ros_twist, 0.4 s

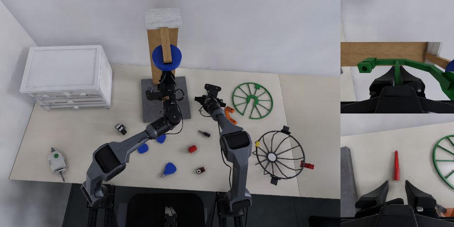R 514 -213 30, 54 -13 -83, -21 -98 2, 41. L 480 28 363, 99 16 1, -1 -1 100, 10. Camera -6 -3 1088, 37 0 -93, 6 -100 2

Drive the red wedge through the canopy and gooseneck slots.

right_twist: {linear: {x: 0.016, y: -0.005, z: -0.023}, angular: {x: 0.01, y: 0.00, z: 0.00}}
right_gripper: {position: 0.042}
left_twist: {linear: {x: 0.000, y: 0.000, z: 0.000}, angular: {x: 0.00, y: 0.00, z: 0.00}}
left_gripper: {position: 0.000}
